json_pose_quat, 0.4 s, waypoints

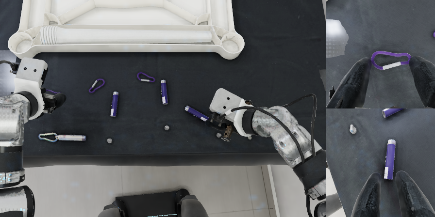R 297 -155 45, 31 56 -77, 87 -49 0, 17. L 387 213 48, 46 -17 -87, -29 -96 3, 47. Camera 149 -8 719, 26 -5 -96, -11 -99 3
{"right": {"position": [0.297, -0.155, 0.045], "rotation": [0.172, -0.813, -0.474, -0.291], "gripper": 0.017}, "left": {"position": [0.387, 0.213, 0.048], "rotation": [0.052, 0.958, -0.140, 0.246], "gripper": 0.047}}

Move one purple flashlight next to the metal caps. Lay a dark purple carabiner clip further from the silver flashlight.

{"right": {"position": [0.295, -0.168, 0.047], "rotation": [0.155, -0.836, -0.433, -0.301], "gripper": 0.028}, "left": {"position": [0.402, 0.228, 0.044], "rotation": [0.021, 0.967, -0.060, 0.248], "gripper": 0.040}}
